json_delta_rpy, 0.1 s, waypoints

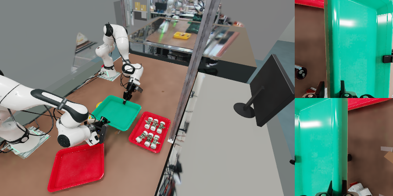R 532 -190 178, 0 79 -62, 0 -62 -79, 13. L 534 38 176, -2 -79 -61, 0 -61 79, 25. Camera 1007 -563 968, -29 65 -70, 91 42 2

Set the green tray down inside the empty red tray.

{"right": {"position": {"x": 1.8, "y": -2.1, "z": -1.0}, "rotation": {"roll": -0.3, "pitch": -0.1, "yaw": -0.6}, "grip": 0.00}, "left": {"position": {"x": 1.8, "y": 0.0, "z": 0.0}, "rotation": {"roll": 0.0, "pitch": -0.2, "yaw": 0.1}, "grip": 0.51}}
